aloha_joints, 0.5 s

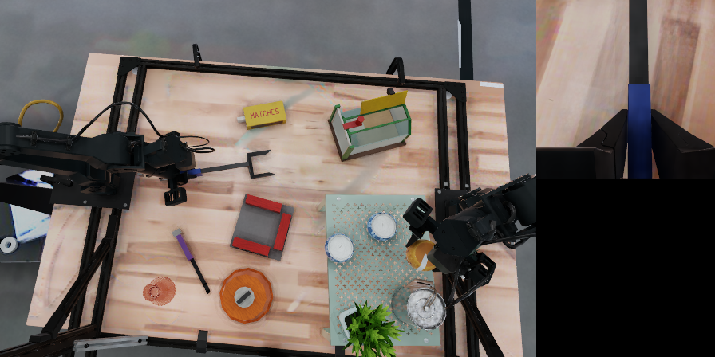R joints 30 58 64 -70 -8 -19, -131 -281 239, -34 28 -90, -63 -77 0, 62. L joints 11 57 16 -18 -1 -3, 44 242 40, 11 -48 -87, -97 -25 1, 13. Camera -200 25 1005, 25 2 -97, 9 -100 1
[0.185, 0.988, 0.278, -0.311, -0.016, -0.050, 0.16, 0.529, 1.019, 1.111, -1.227, -0.144, -0.326, 0.77]

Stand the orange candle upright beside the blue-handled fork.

[0.203, 1.049, 0.227, -0.206, -0.008, -0.046, 0.00, 0.529, 1.019, 1.111, -1.227, -0.144, -0.326, 0.62]
